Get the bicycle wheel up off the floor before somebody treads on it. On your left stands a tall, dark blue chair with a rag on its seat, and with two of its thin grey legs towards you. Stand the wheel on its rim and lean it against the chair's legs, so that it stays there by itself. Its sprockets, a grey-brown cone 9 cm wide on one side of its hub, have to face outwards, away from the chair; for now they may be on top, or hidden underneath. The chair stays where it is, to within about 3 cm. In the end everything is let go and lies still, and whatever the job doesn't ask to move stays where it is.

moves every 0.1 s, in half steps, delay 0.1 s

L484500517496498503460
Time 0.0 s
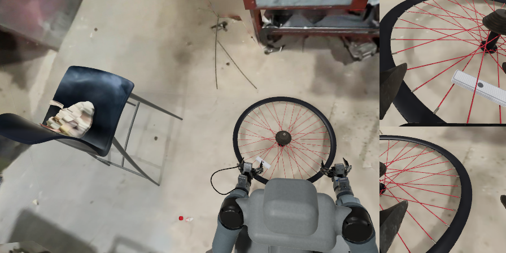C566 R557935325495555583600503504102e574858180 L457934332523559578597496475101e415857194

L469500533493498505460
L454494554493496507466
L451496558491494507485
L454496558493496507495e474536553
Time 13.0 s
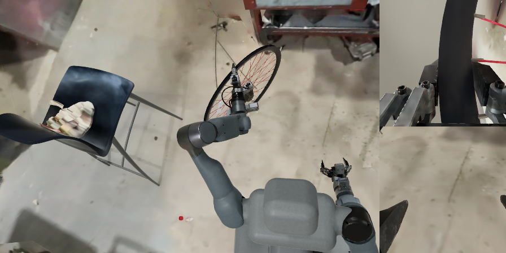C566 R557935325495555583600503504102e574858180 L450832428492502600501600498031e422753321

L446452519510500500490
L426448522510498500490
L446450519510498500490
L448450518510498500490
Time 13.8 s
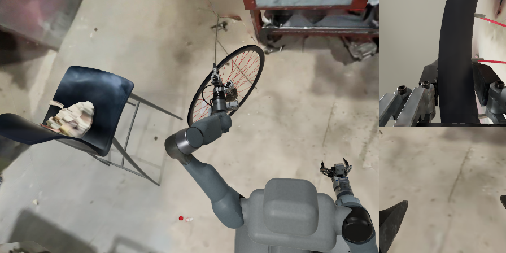C566 R557935325495555583600503504102e574858180 L427830431490503600501600497031e410752314

L447452521510500500490
L432450521510498500490e451508469
L425448522511496502490e444514464
L425448522512498500490
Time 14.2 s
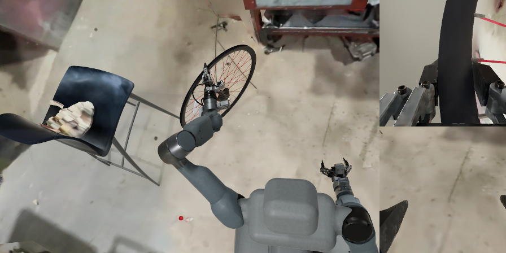C566 R557935325495555583600503504102e574858180 L415830433489503599501600497031e403754310

L443448521512500500490
L440448520510498500490
L434452521510498500490e448520466
L448452518510498500490e444528464
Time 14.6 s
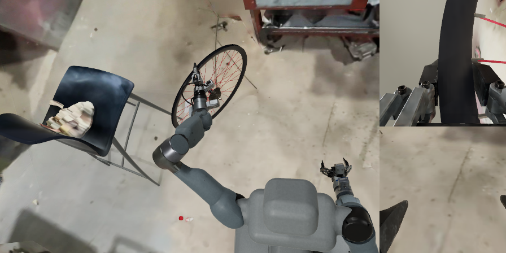C566 R557935325495555583600503504102e574858180 L403829435489503599501600497031e397756306

L450448518512496500490
L467444519512500500490
L465444520512500500490e468518475
L468450515511500502490e463522473
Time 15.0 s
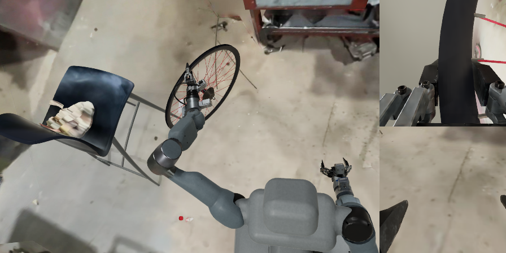C566 R557935325495555583600503504102e574858180 L394829436488503599502600497031e389760302

L472452513512498500490
L486446516512500500490
L488444516512502500490
L488448514511500502490e474520478
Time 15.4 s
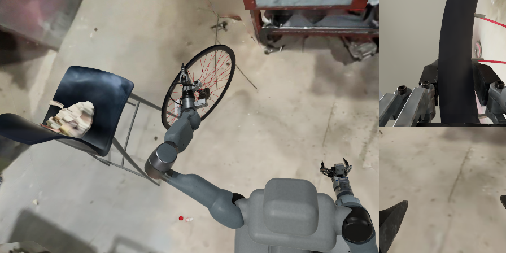C566 R557935325495555583600503504102e574858180 L388829437487503599502600497031e385764299

L484452513511500502490e470524476
L482450513512498500490
L490444516512500500490
L496446515512502500490
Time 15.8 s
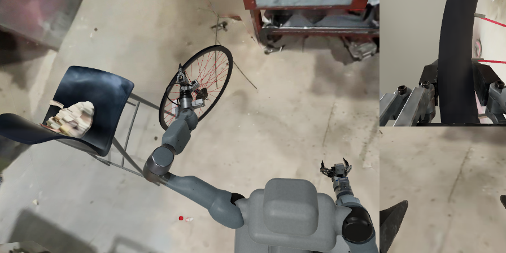C566 R557935325495555583600503504102e574858180 L384829437486503599501600497031e381767297

L498450512510502500490e486512486
L500452512510500500490e486512486
L500450512512500500490
L506446513512502500490
